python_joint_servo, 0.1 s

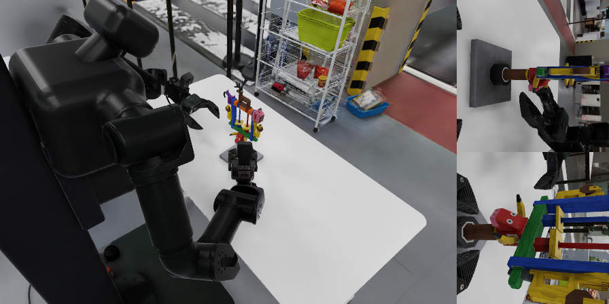R joints 1 -30 31 -100 -17 2 19, 439 -6 74, 61 75 -25, 78 -63 0, 43. L joints -49 53 -93 -61 61 -39 -52, 435 170 76, 17 -94 -31, -98 -17 0, 94. Camera -163 -689 924, 45 57 -69, 79 -61 1
right.servo_j([0.020, -0.516, 0.541, -1.745, -0.296, 0.041, 0.328])
right.gripper.move(0.043)
left.servo_j([-0.859, 0.923, -1.630, -1.071, 1.062, -0.685, -0.913])
left.gripper.move(0.094)

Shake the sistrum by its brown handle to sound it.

right.servo_j([0.017, -0.515, 0.544, -1.747, -0.296, 0.050, 0.327])
right.gripper.move(0.044)
left.servo_j([-0.858, 0.923, -1.629, -1.070, 1.062, -0.686, -0.913])
